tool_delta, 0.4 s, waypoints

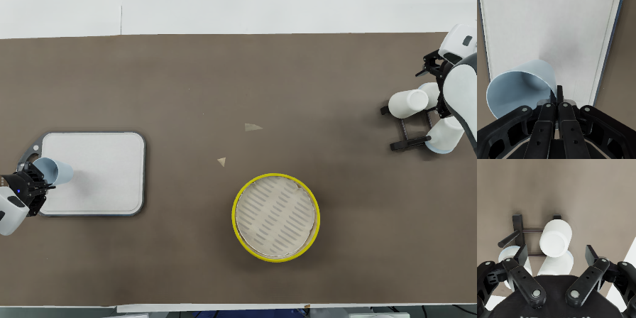R 444 743 237, -6 100 -1, -21 0 98, 88. L -494 775 9, 4 99 10, 10 10 -99, 3. Camera 896, -2 99 10, 100 2 0

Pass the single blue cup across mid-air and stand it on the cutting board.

R489498513501492499501 L495499516501494499497
